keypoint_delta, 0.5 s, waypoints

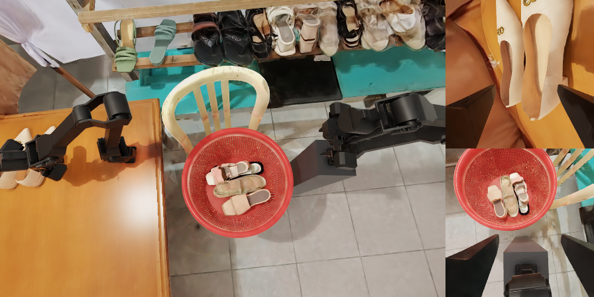R 296 719 222, -41 91 2, 4 0 100, 71. L -680 823 183, -77 64 8, 58 74 -33, 72. Camera 921, -1 96 27, 100 1 0

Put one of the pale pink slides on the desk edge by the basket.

R497501501502501496503500505 L510494419519511481502504388
